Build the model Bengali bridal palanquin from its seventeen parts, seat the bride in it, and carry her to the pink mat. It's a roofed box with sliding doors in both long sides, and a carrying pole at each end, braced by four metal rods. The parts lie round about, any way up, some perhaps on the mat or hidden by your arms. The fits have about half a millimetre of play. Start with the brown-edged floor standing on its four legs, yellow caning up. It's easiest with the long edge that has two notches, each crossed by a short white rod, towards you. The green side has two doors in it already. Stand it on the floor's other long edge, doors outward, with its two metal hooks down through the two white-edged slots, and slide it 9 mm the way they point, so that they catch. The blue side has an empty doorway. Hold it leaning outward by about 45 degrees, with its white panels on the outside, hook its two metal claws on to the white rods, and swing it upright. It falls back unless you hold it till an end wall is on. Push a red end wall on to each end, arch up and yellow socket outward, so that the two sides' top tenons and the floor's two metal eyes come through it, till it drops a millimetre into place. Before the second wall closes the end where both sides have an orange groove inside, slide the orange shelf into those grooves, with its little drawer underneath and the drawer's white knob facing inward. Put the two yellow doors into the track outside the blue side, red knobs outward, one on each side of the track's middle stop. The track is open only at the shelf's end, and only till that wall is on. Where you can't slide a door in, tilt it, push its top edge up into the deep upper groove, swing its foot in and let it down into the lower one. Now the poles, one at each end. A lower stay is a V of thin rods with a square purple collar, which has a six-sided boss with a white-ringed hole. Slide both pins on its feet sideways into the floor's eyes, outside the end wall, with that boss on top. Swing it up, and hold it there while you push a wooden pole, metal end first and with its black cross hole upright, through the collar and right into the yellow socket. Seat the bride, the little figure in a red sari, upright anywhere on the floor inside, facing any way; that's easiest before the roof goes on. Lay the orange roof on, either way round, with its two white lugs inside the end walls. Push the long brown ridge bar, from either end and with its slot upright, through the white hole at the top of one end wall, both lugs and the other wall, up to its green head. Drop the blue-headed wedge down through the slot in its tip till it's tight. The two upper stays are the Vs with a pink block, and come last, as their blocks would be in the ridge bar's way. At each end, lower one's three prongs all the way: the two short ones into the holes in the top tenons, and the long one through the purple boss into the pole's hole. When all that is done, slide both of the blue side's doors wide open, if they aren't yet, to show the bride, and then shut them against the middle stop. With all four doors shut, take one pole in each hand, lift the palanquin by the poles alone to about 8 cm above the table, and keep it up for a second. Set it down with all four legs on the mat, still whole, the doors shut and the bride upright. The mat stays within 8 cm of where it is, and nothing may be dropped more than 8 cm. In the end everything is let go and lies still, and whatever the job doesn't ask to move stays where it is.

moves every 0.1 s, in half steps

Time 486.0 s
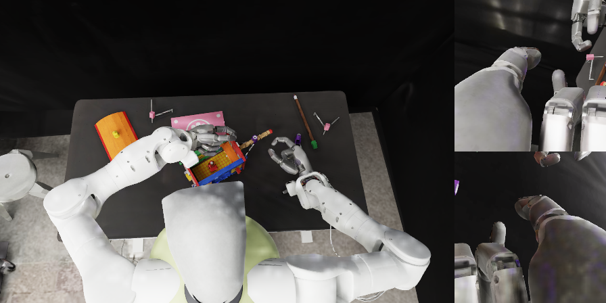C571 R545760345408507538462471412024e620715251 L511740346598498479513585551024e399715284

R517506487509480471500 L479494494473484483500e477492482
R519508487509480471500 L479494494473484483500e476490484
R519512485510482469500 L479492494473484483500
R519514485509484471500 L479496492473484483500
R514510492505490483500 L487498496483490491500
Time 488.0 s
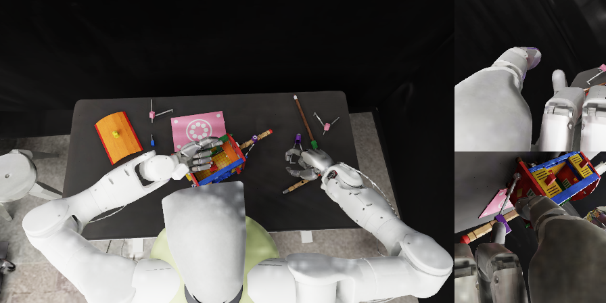C571 R562774334432574505498505400024e623701248 L499736342589462526539592504024e387716270

R516518491501492482500
R518520489502492480500
R514514492500494486500
R512512492500494486500
R516516491501492482500
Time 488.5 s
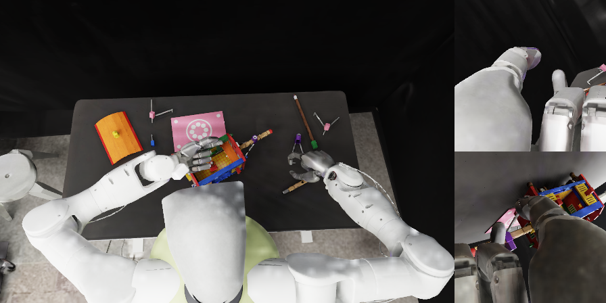C571 R566778332445583502506506400024e623700247 L499736342589462526539592504024e387716270

R518518489502490480500
R514514492500494486500
R512514492500494486500
R516518491502492480500
R518518489502490480500
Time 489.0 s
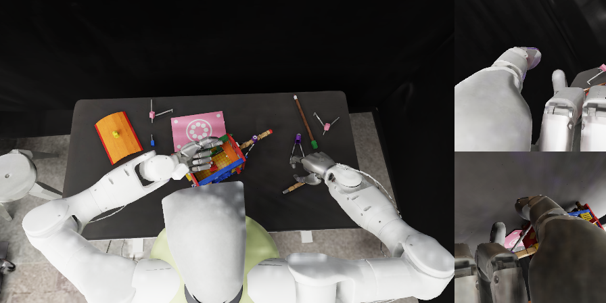C571 R570783329460591500515506401024e624700247 L499736342589462526539592504024e387716270

R512512492500494486500
R512514492500494486500
R516516491501492482500
R516516491501492482500
R514514492500494486500
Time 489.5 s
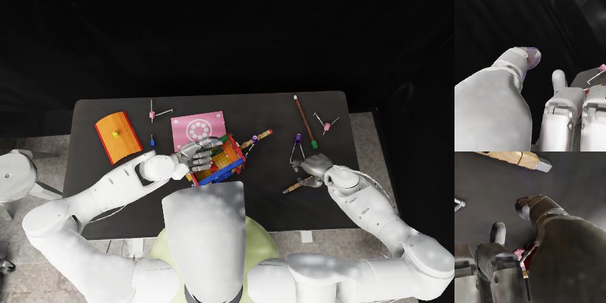C571 R574786327474596499522505403024e624699247 L499736342589462526539592504024e387716270

R512514492500494486500
R512512492500494486500
R509510494500496488500
R509510494502496490500
R509510494501496492500
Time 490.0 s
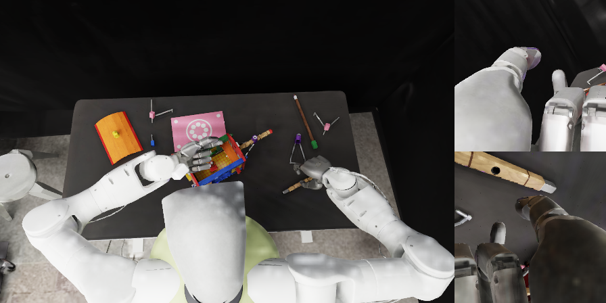C571 R576789325485599499527503404024e624699246 L499736342589462526539592504024e387716270

R509508495499496492500
R505506497499496492500
R505506497501498494500
R505506495501498494500
R505506495501496494500
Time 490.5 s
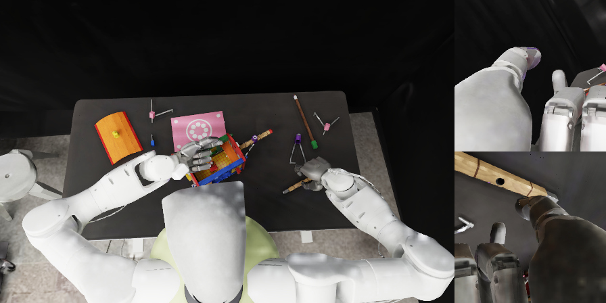C571 R578791325491600499530502405024e624699246 L499736342589462526539592504024e387716270

R505506497499498494500
R505506497499498494500
R505504497
R505504497501498496500
R505506497501498494500
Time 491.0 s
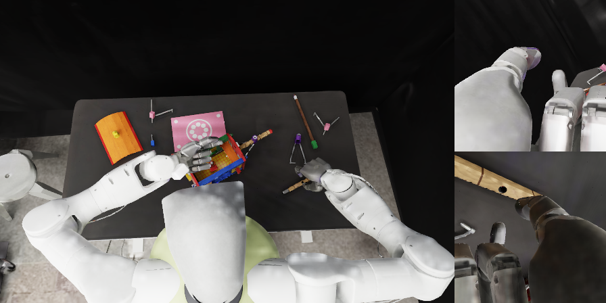C571 R579792324496600499532501405024e624699246 L499736342589462526539592504024e387716270

R505506497499498494500
R505506497499498494500
R505504497501498494500
R505504497501498496500
R505506497499498496500
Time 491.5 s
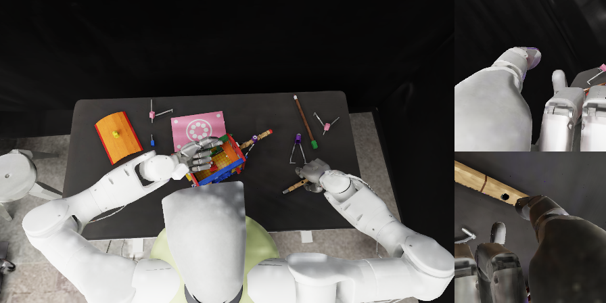C571 R580793323501600500534499406024e624700246 L499736342589462526539592504024e387716270

R503504496
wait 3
R500502500
R500506500
R500508500
R498508500
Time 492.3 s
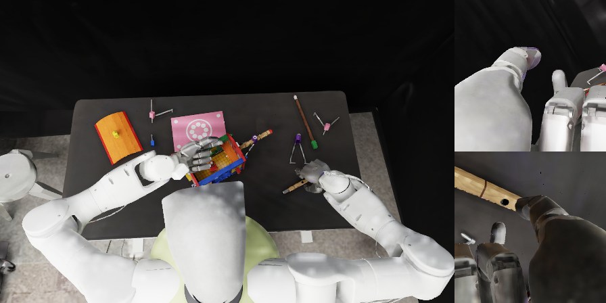C571 R581795323502600499534498406024e623700247 L499736342589462526539592504024e387716270

R498506500
R500506500502500500500
R500508502
R498508502
R498506500
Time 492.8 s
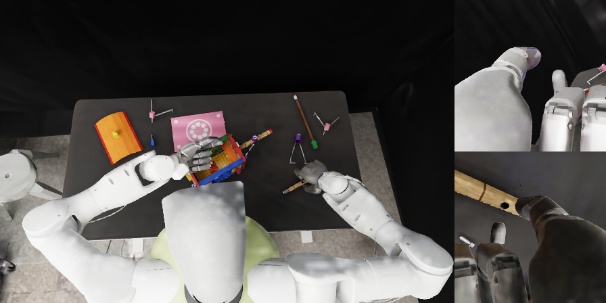C571 R580797323502600500534499406024e623701247 L499736342589462526539592504024e387716270

R500506500
R500506502
R498506502
R498508500502498498500
R500508500
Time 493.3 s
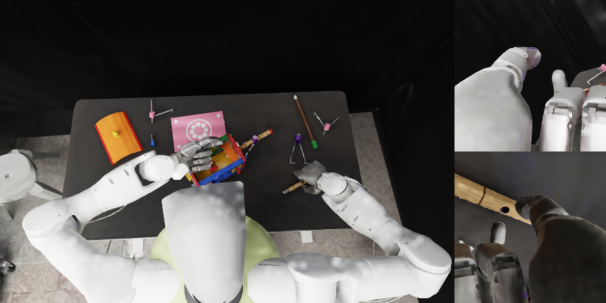C571 R580798323502600500535500406024e623702248 L499736342589462526539592504024e387716270

R500506500
R500506502
R498506502
R498506500
R500506500
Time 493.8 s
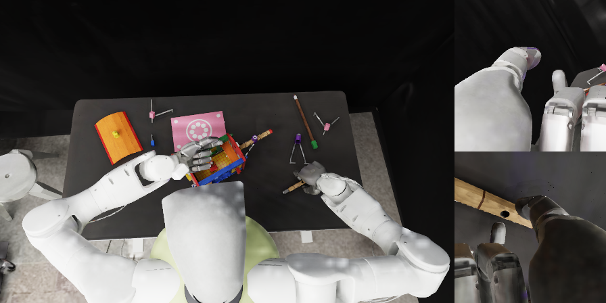C571 R580800323503600501535500406024e623703248 L499736342589462526539592504024e387716270

R500508502
R498506502
R498504500
R500506500
R500508500
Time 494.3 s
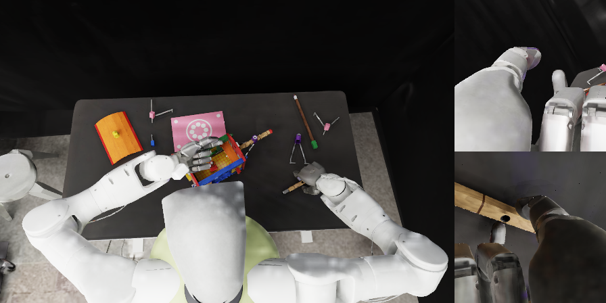C571 R580802323503600501535500406024e623704249 L499736342589462526539592504025e387716270

R498508502
R498504502
R500502500500500500493
R500500500500500500493
hold
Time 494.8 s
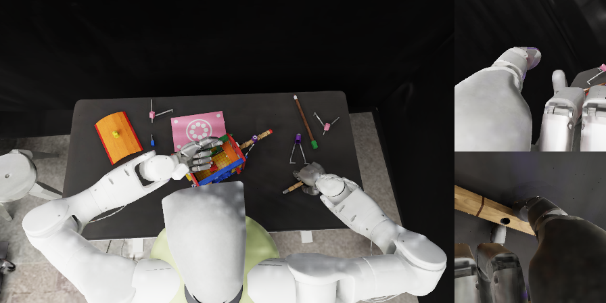C571 R580802323503600500535500406019e623705249 L499736342589462526539592504025e387716270

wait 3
R500502500
R500506500
R500504500500500500482
R500502500500500500482
R500500500500500500489
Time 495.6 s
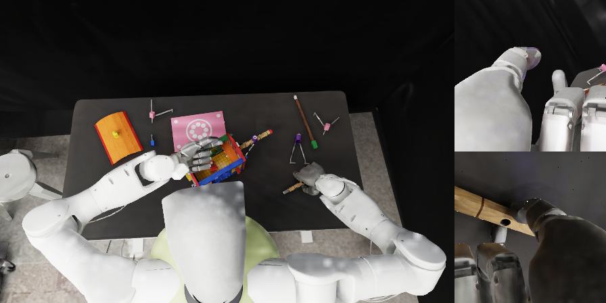C571 R580803323503600500535500406014e623705249 L499736342589462526539592504025e388716270

R500500500500500500489
R500500500500500500489
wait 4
R500490500 L506498509
R500480500 L513494519
R500476500 L515490521
R500476500 L514492523
R500476500 L516492523
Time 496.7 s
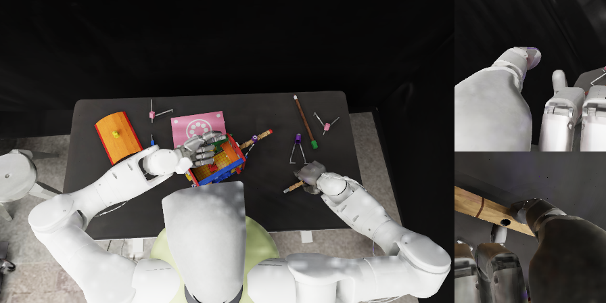C571 R580798323502600501535500406014e623702248 L502735347588462526539592504025e391717274

R500484500 L512494514
R497488504497504506490 L510494512
R493486505492506511490 L513494519
R491484506492506511490 L516492523
R489484506494504511490 L516492523
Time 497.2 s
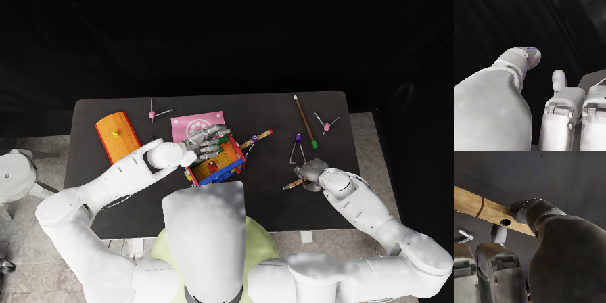C571 R578794324495600496532498405014e623701248 L505733352588462526539592504025e394718278

R489484506492504511490 L517490521
R493490503495504507490 L512494512
R491488505494506511490 L506498503
R486482508489508516490
R484480511487508518490
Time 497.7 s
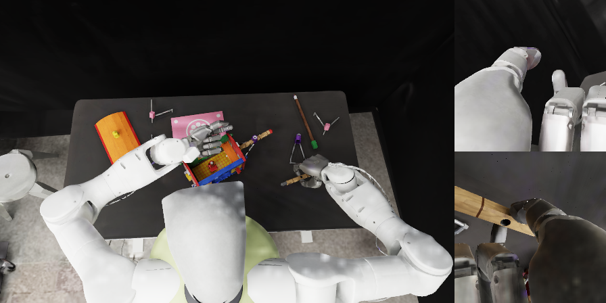C571 R576790326483598489527493404014e623702248 L507732355588461526539592504025e396718280

R488486508492504513490
R489486506494506511490
R484482507489508516490
R482480509487508518490
R488486508492506513490
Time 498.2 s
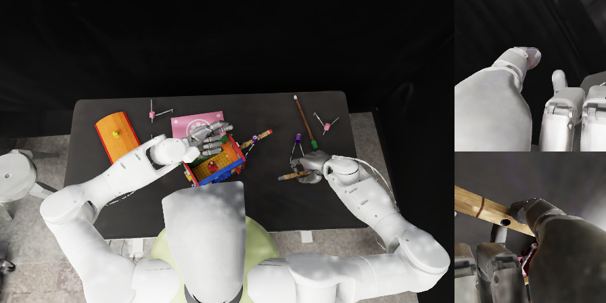C571 R572786328469593481522488403014e623704250 L507732355588461526539592504025e396718280

R489486506492506513490
R484482507489508516490
R482480509489508518490
R489486506492504511490 Le499490504
R489486506492506511490 Le499490504
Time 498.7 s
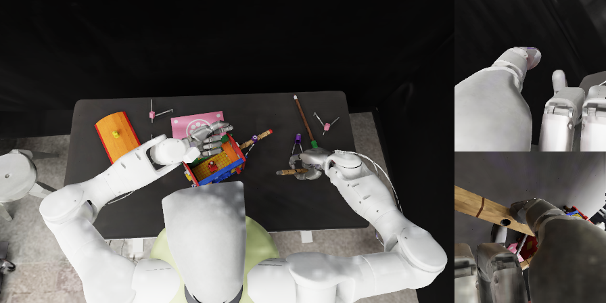C571 R569782330456587476518482403014e622705252 L507733354589462526539592504025e396717280

R484482509489508516490
R482480511489508518490
R487486506492506513490
R489486506492506513490
R484480507489506518490
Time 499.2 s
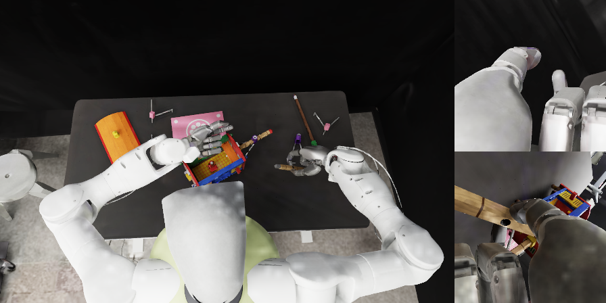C571 R565777332443577472514475404014e621707253 L507732355589462526539592504025e396717281

R482478509489506518490
R489486506492506513490
R489488506492506513490
R484482509489506516490
R482480509489506518490
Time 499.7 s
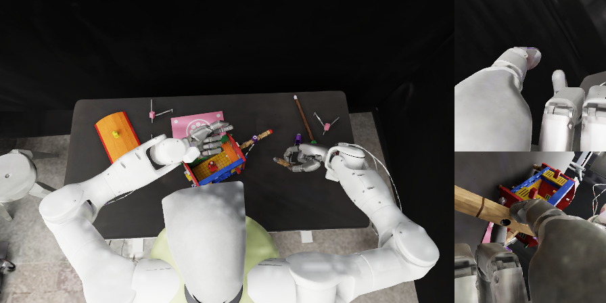C571 R561773334430565469513468406014e620709255 L507732355589462526539592504025e396717281

R489486506492504513490
R489486506492504513490
R484480509489506518490
R482480509488506520490
R487486506492504513490
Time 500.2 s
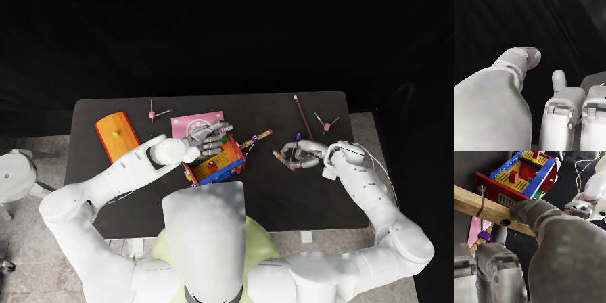C571 R557768336420551467513461409014e619712257 L507732355589462526539592504025e396717281

R487486506492504513490
R484482509489506516490
R482480509489506518490
R489486506491502515490
R489486506491502515490
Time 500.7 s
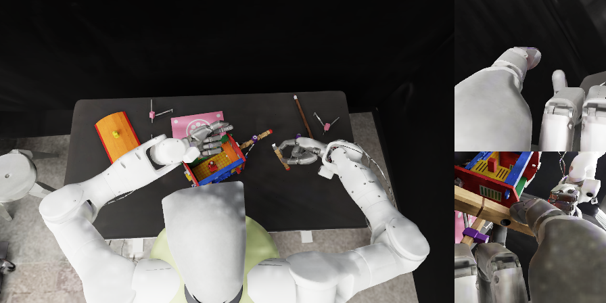C571 R554764338413536466515455412014e618714259 L507732355589462526539592504025e396717281

R484480509491504519490
R482480509489504518490
R487486506492504513490
R489486506493502515490
R484482507491502519490
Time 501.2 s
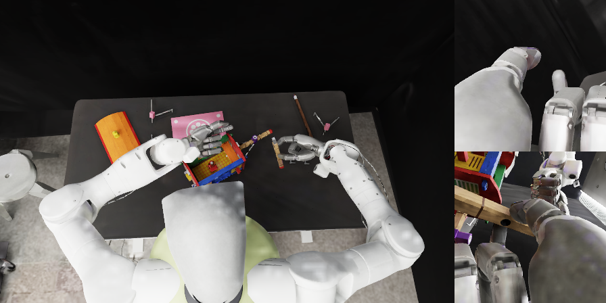C571 R550760340408519467520451415014e616717261 L507732355589462526539592504025e396717281

R482478509488504520490
R489486506492502513490
R489486506493502515490
R484480509491502519490
R482480509488502520490
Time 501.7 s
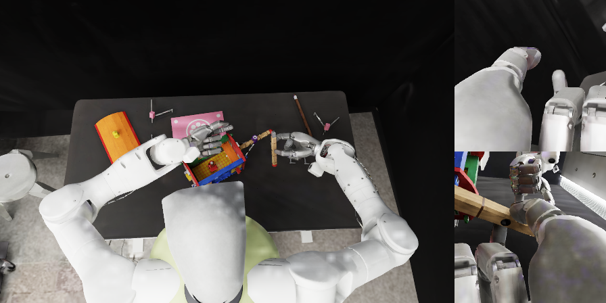C571 R546755342405501469526447419013e614720263 L507732355589462526539592504025e396717281

R487486506493502515490
R487488504493502515490
R484480507491502519490
R482480509490502521490
R489486506493500515490
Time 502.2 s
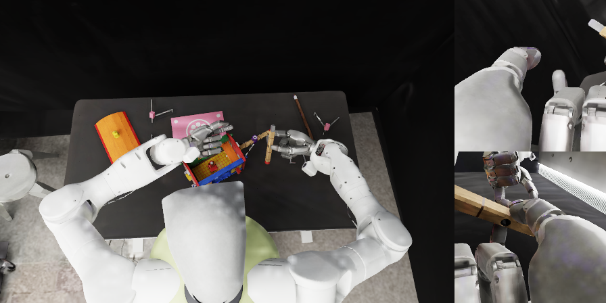C571 R543751344406484471533446423013e612722264 L507732355589462526539592504025e396716281

R489486506493500515490
R484482509491502519490 Le499490504
R482480509490502521490e492504513 Le499490504
R489486504493500515490e496498511
R489486506495500515490
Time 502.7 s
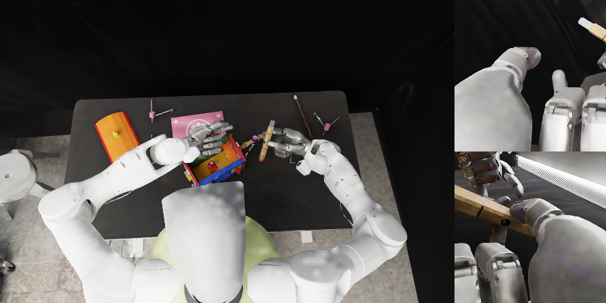C571 R539746346409467474541446426013e610724267 L507732355588461526539592504025e396716281

R484482507492500521490
R482480509490500523490
R489486506494500513490
R487486506496500513490
R484482507492500521490
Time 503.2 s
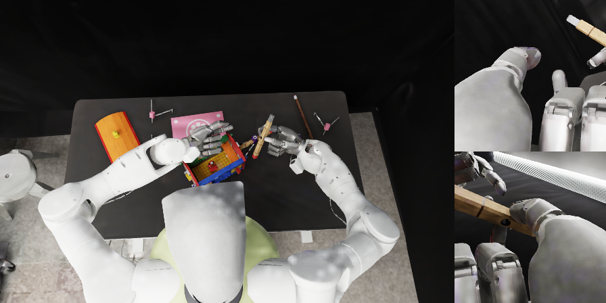C571 R536743348415453477548448429013e608727268 L507732355589462526539592504025e396715281

R483480507492500523490
R489488506493500515490
R489486506493500515490
R484482507493500519490
R481480507492500523490
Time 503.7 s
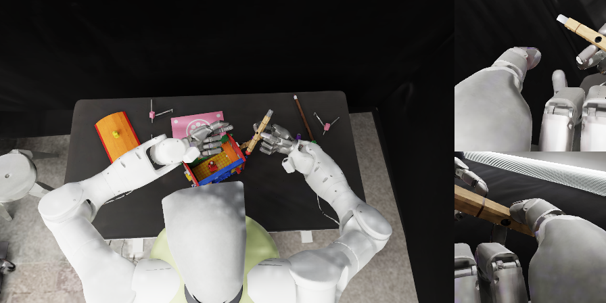C571 R532737350426435481557453433013e604730270 L507732355589462526539592504025e396715281

R489486504495500515490
R489486506495500515490
R486482508493500519490
R484482507493500519490
R487486506493500515490
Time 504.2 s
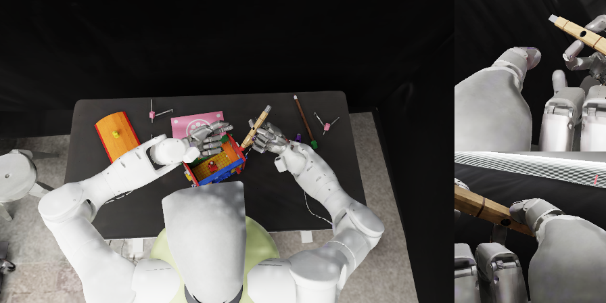C571 R528733352437424486564459435013e601734272 L507732355589462526539592504025e396715281

R489488506494500513490
R491488506496500513490
R489490504496500513490
R491490505496500511490
R493490505496500509490
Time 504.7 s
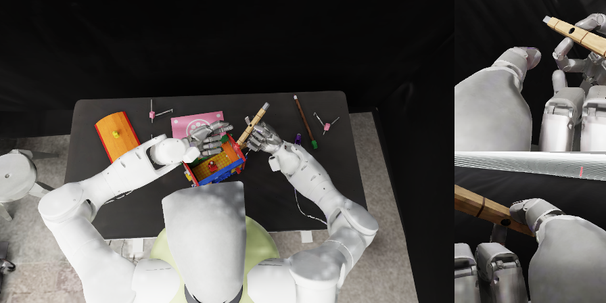C571 R526731353445417489568463437013e598736273 L507732355589462526539592504025e396715281

R493490503496500509490
R493492503497500508490
R495494503497500508490
R495494503497500508490
R495494503497500506490
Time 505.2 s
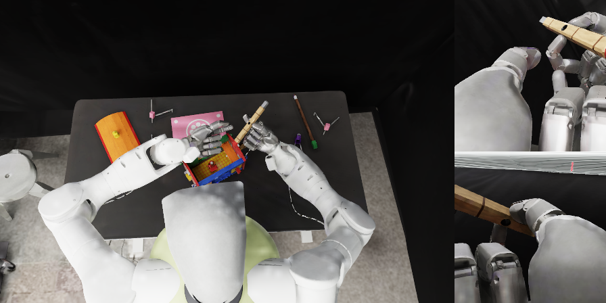C571 R524729354452413492571466438013e596737274 L507732355589462526539592504025e396715281

R495494503499500506490
R496494501499500506490
R496494501497500506490
R497494504497502506490
R495494503499502506490
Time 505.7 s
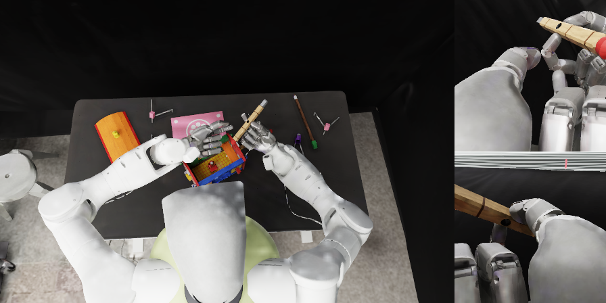C571 R523728355456410494572469438013e595738274 L507732355589462526539592504025e396715281

R495494503499500506490
R495496503497500506490
R496494501497500506490
R498494502497500508490
R498496502
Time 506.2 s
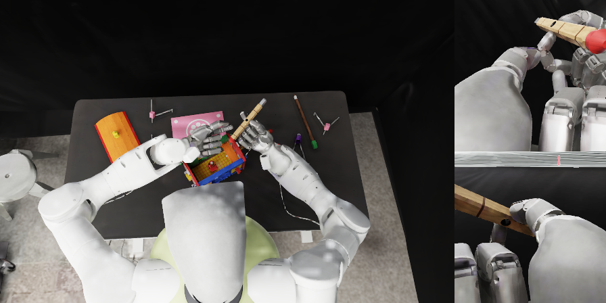C571 R522726356461408496574471439013e594739274 L507732355589462526539592504025e396715281

hold
hold
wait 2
L500498490498502500500
L502498480
L503500480
